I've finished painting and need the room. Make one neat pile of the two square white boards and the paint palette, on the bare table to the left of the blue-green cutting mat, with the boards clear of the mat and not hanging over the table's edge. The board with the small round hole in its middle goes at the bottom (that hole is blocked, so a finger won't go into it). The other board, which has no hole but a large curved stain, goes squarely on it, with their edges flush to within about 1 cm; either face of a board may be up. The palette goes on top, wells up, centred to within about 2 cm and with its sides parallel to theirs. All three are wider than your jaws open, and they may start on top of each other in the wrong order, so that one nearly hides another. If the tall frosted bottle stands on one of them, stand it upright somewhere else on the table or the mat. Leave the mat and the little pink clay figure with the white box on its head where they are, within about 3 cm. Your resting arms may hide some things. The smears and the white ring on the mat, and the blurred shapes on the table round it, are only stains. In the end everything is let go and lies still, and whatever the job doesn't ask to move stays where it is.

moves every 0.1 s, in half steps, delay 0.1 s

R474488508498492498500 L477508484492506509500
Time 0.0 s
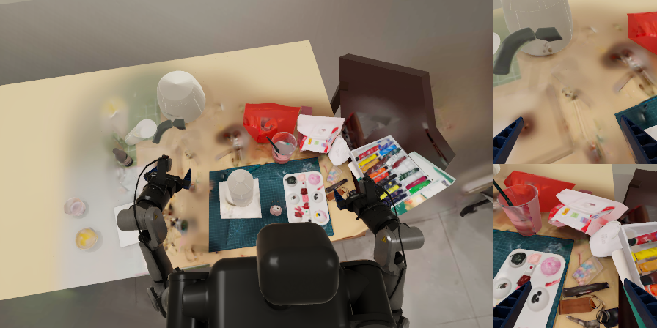C571 R585789326473561575595502532101e595772216 L429789346518559579597500478101e431779239

R451478514494482497500 L455518468486512520500
R422462525495472495494e577476571 L428526451481518527500e409452465
R408454528495466495494e591464591 L419532441476522530500e396434457
R396450524495460493491 L408536435472526534500
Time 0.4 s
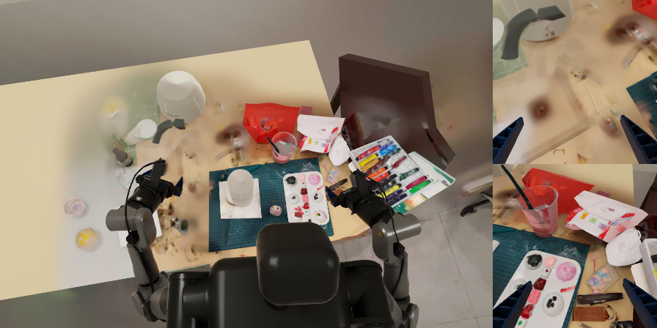C571 R571784330463565566588502547096e605769229 L416793337516571569593513465101e418772235

R395450522497460493494 L414536436472528532500
R394448516498462498493e547454612 L410534437473528528500e427424475
R393450507500462500495e542442605 L412534436473528526500e430416473
R397454498502462498493 L408536433471530527500
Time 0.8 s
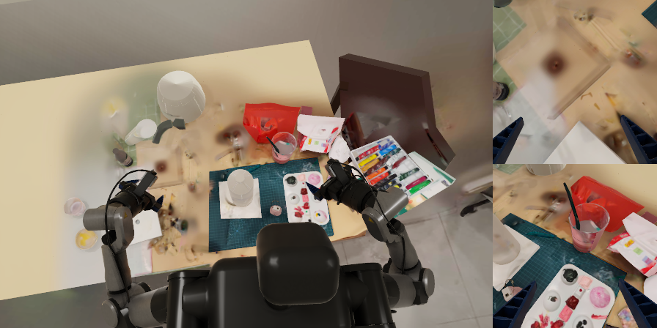C571 R552775332449567554574503567088e614763248 L401799326513584553581522445101e404760231

R394452491502462500495 L412536434470530523500
R393452483503464505493e501458587 L414532436470530521500e459426501
R394452479505466505495e500452579 L414532436470532519500e460422505
R399458472505466505493 L412534434470534519500
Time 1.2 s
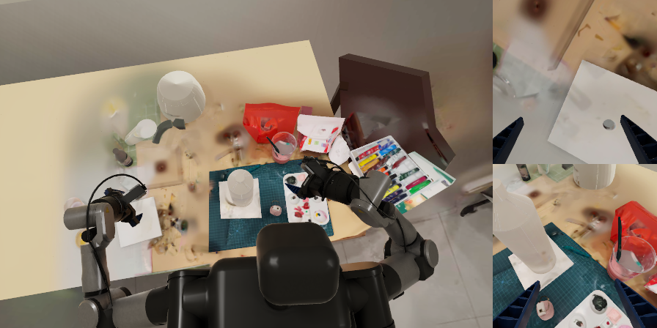C571 R530766329436565540555503584080e615755266 L383806313508594532561521424101e395746230

R395456471505466507500 L412534434469532515500
R401458472506470509494e472474566 L421528441472530511500e482450531
R406460471509472508500e475470559 L426524448474530510500e484450536
R433472478505480505500 L437520454478524508500
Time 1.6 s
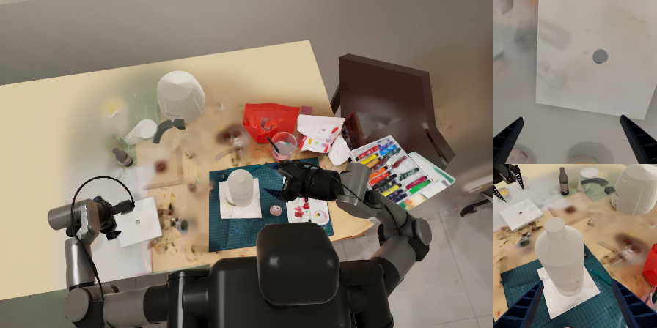C571 R508757323424560526533501595072e610750279 L364813299502600508535507407101e391735236

R446476484503484507500 L451518465481518505500
R473488493501492504500 L475510483489510502500
R491496496e501490506 L492502497e497486506
Re508488501 Le496486499
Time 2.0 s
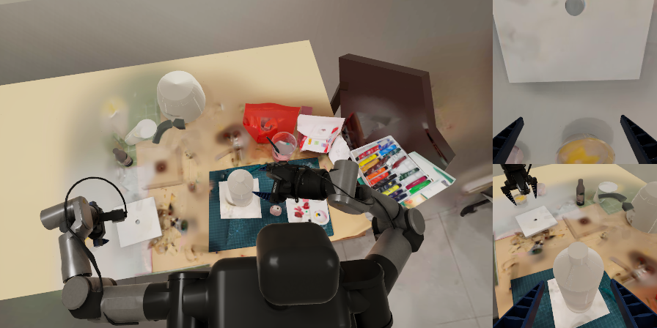C571 R502754321421557521526500597072e607748284 L358815295501600501528500404101e390733240

L499500496
hold
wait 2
R479510506500500500491 L507526505
R457522513500500500491 L512552510
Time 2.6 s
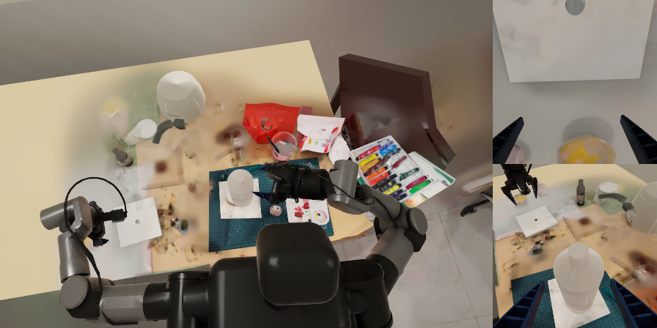C571 R501754321421557521526500596070e606748285 L358816295500600500528500404101e390732240

R442530516500498500486 L522562514
R438532517500498500491 L523556516e507518518
R447528515500500500490 L533532520500504500500e500500512
R455522510500500500494 L537508519500510500500
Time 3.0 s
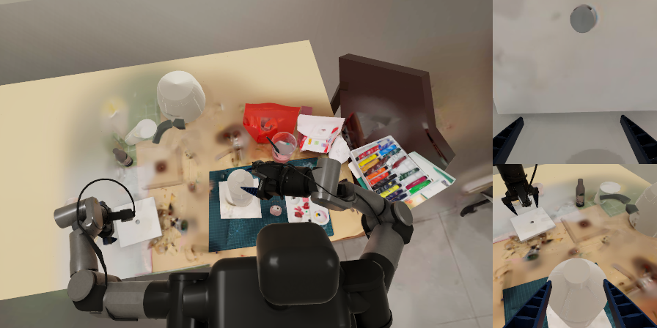C571 R489761325421557522526500596054e598751289 L363828297500600499527499404101e392737243

R477512506500500500460 L544496528502520500500
R491504503500500500461 L548498529500524500500
R500500502500500500474 L554498530500526500500
R500500502500500500484 L560500531500528500500
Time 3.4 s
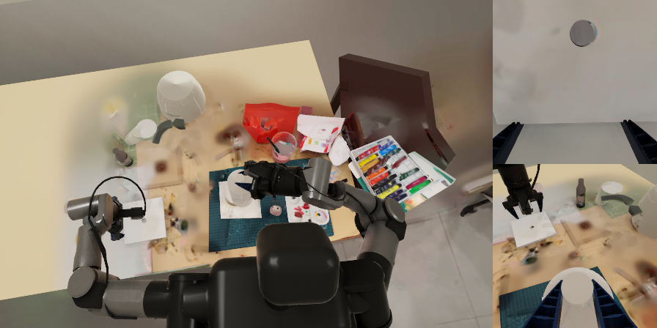C571 R487762325421558521526500597029e595752290 L371827302500600500514500401101e392736244

R500500502500500500484 L565502524500526500500e498486512
R500500502500500500484e506492503 L569500520500524500500e496482511
R500484502e505482509 L570498508500516500500
R502468500 L573500503
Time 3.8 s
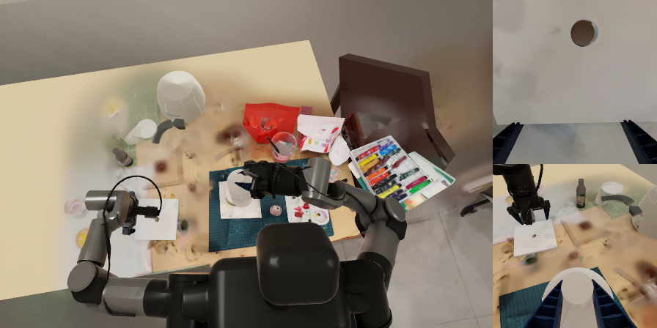C571 R486762325421558521526500597028e595751291 L387827307500600500497500400101e391735246

R500462502 L572500496
R500462502 L574500495
R500476502 L566502495e498492510
R500488502 L557502498e500490514
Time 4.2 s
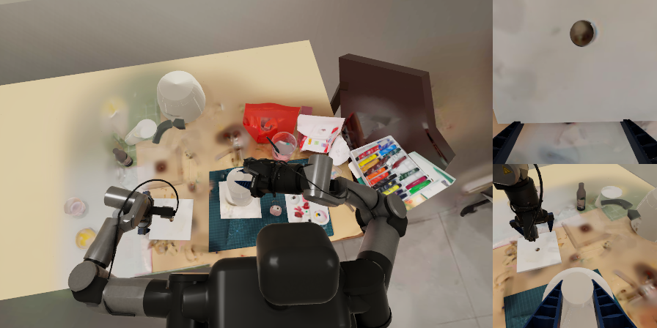C571 R486756325421558521526500597028e595748293 L399827306500600500497500400101e391735246

L520482502
Re512486502 L495466503
Re512484502 L487458504
L496462499
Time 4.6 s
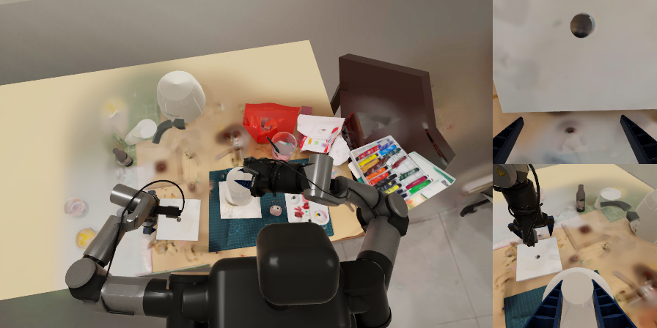C571 R486755326421558521526500596028e595746294 L403823306500600500496500400101e391731247

L498478500e493468503
L498492500e497478506
hold
hold
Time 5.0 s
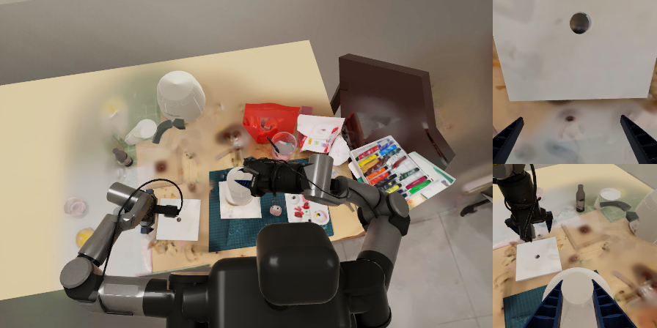C571 R486755326421558521526500597028e596746294 L403820306500600500496500400101e390727248

hold
hold
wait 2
R494502523500504500490
R487504549500508500490
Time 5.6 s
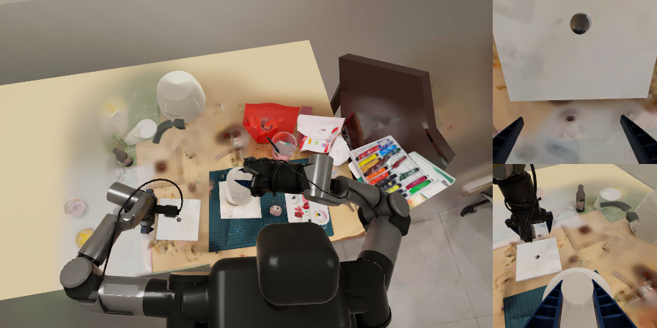C571 R486755326421558522527500596028e595745295 L403820306500600500496500400101e390727248

R480504578500512500490
R475504593500514500490
R471506605500518500490
R469506606500520500490
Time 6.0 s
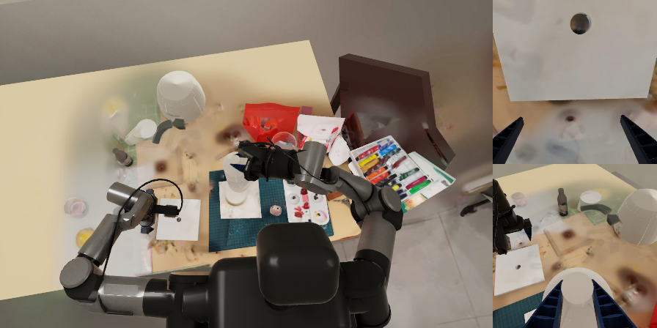C571 R483756342424558529535500594028e589744298 L403819306500600500496500400101e390727248

R469508608500522500490
R469510608500524500490
R471516594500526500490
R475518583500528500490e433500508
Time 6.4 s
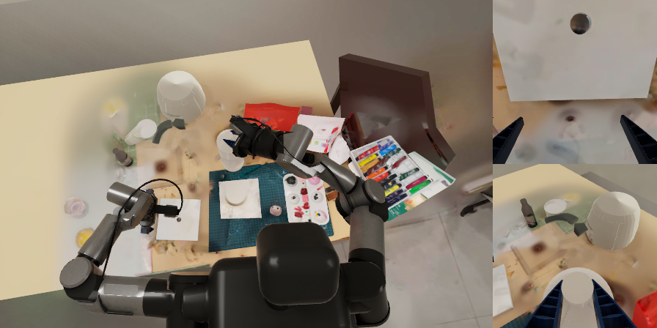C571 R476758367431557544553500585029e576742303 L403819306500600500496500400101e390727248

R481524551500520500490e451510501
R487526528498512502490
R494528513
R499532504
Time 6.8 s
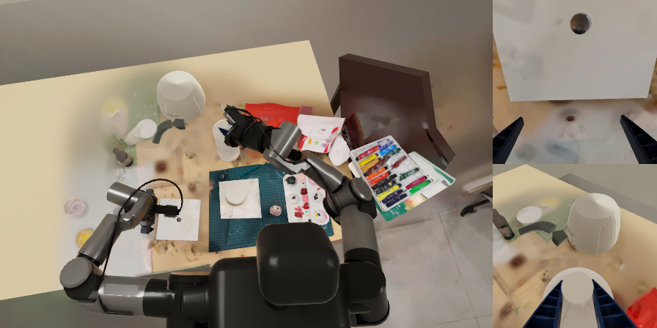C571 R474763375435557550561500579029e569743303 L403819306500600500496500400101e390727248

R500522498500500498532
R502512498500500498532
R500504498500500500524
R500506498498500500506
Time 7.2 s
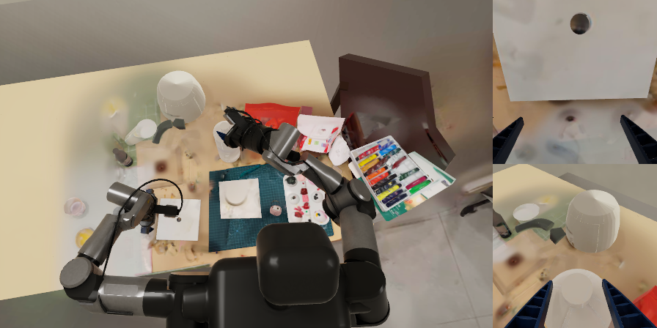C571 R474764375435557551561500579059e569744303 L403819306500600500496500400101e390727248

R502508500
R502506500
R500504500
R517500487500500500506
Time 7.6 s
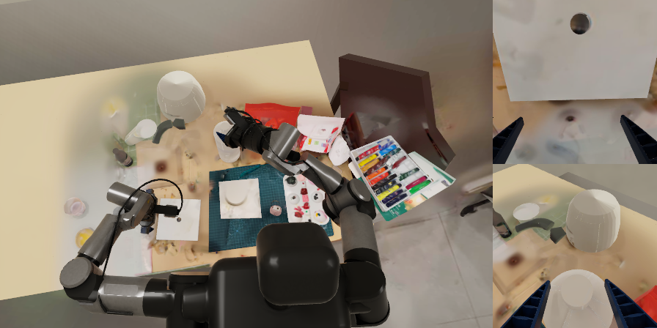C571 R474765375435557550561500579059e570744302 L403819306500600500496500400101e390727248

R535498474500500500506
R553494465500502500510
R560494460500502500508
R549494466500500500508
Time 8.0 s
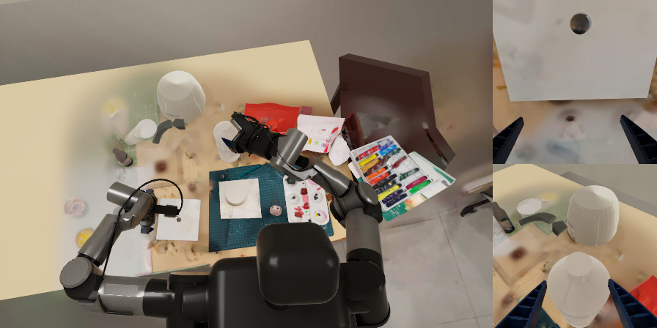C571 R480764369435557550562500579069e576746301 L403819306500600500496500400101e390727248

R537498476
R518498489
R509500497
hold
